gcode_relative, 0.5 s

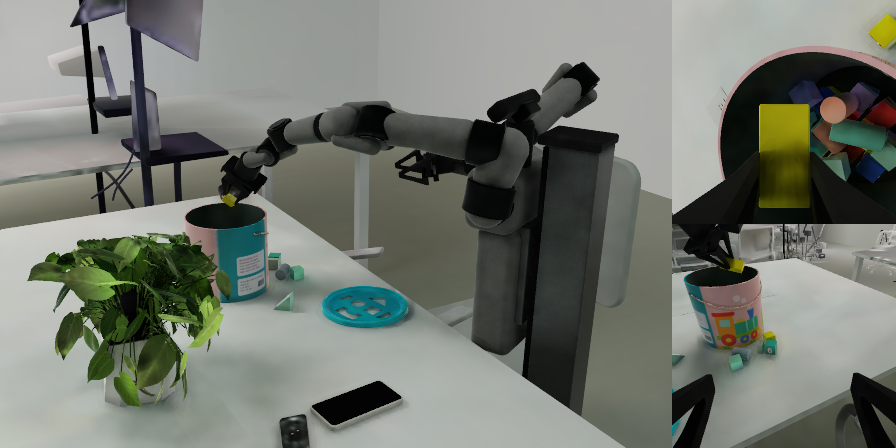R 402 -224 254, 78 61 -15, 62 -79 -1, 88. L 656 158 229, 58 -5 -82, -78 -34 -53, 29. Camera -660 1527 845, 55 -76 -34, -81 -59 0

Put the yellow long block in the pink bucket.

T1 G91 G1 X0.0 Y0.0 Z0.0 A0.0 B0.0 C0.0 S89.2
T2 G91 G1 X20.1 Y46.1 Z-90.5 A0.3 B-0.2 C0.0 S18.5
